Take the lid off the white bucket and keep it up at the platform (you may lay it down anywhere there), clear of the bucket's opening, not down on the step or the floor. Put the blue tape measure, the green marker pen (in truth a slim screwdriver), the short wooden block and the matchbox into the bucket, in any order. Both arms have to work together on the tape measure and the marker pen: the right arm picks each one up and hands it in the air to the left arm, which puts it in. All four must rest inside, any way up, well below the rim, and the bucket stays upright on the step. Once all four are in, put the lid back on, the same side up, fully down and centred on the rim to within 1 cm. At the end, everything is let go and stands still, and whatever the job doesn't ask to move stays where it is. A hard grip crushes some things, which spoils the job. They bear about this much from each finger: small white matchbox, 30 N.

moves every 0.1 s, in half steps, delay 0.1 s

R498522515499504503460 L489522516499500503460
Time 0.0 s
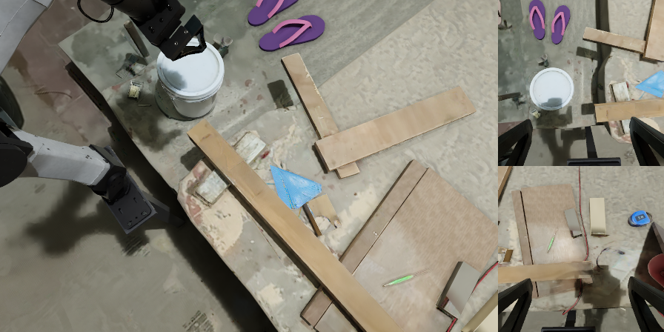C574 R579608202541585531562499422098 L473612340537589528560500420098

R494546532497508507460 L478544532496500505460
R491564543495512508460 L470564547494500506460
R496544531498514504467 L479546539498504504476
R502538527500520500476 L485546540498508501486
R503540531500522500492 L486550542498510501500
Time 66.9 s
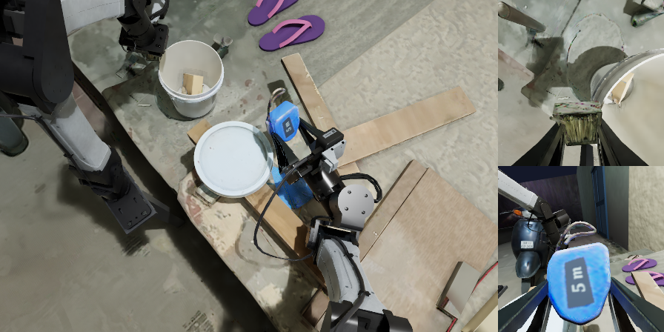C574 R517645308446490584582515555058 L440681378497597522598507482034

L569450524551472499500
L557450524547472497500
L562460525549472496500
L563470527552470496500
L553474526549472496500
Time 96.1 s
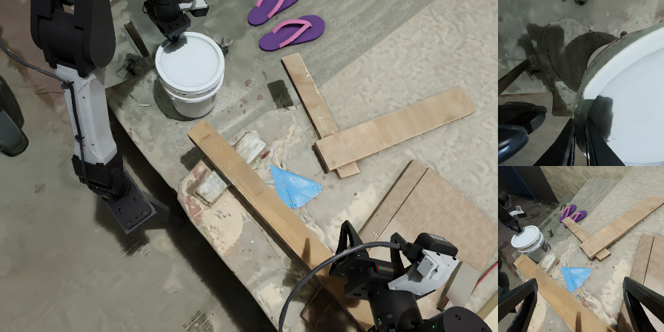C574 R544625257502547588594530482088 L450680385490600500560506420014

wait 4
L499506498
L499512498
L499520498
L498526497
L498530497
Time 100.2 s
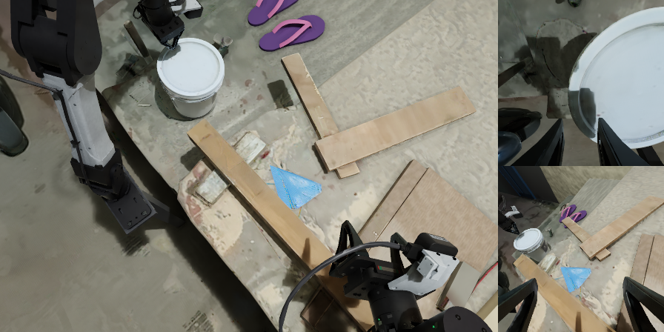C574 R544625257502547588594530482088 L448675380500600502561502421035

L501428483520506464500
L513452499514506477500
L518468510512508488500
L512474509509506492500
L511476507509504495500
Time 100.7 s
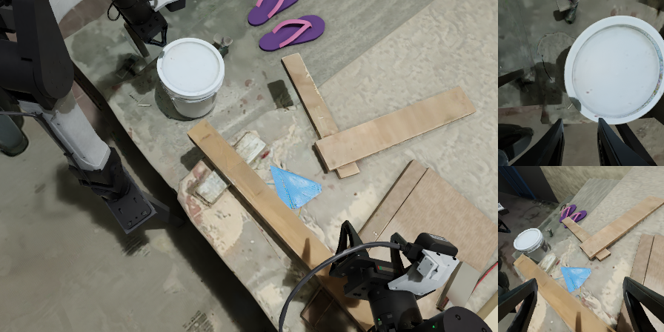C574 R544625257502547588594530482088 L446667376516598508562497421035

L509476506507504496500
L508476505508502498500
L503478505508502498500
L503480505506500499500
L503488505
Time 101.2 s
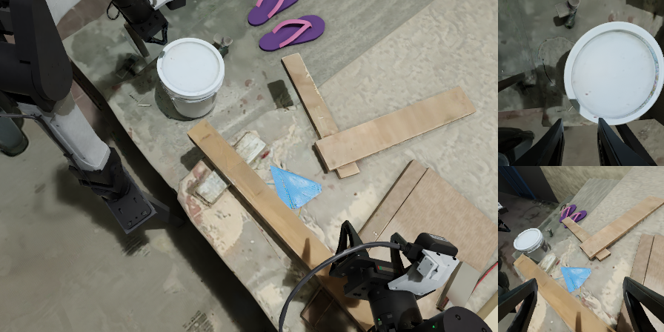C574 R544625257502547588594530482088 L447665376518598511560497420035

L500496504
L500498504
L500498504
hold
hold
hold
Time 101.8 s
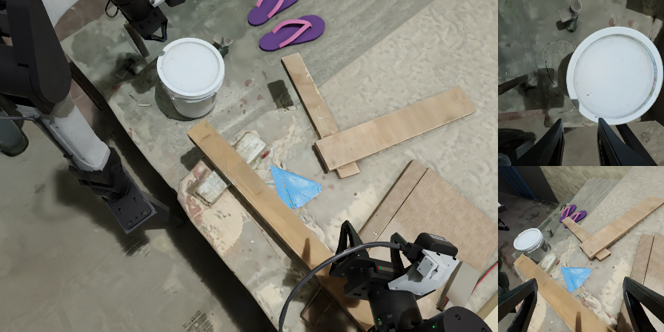C574 R544625257502547588594530482088 L447664377519597512560498420035

hold
hold
hold
hold
hold
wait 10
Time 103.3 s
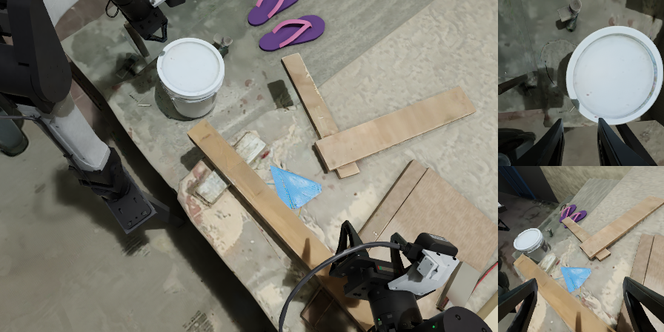C574 R544625257502547588594530482088 L447664377519598512560498420035

done
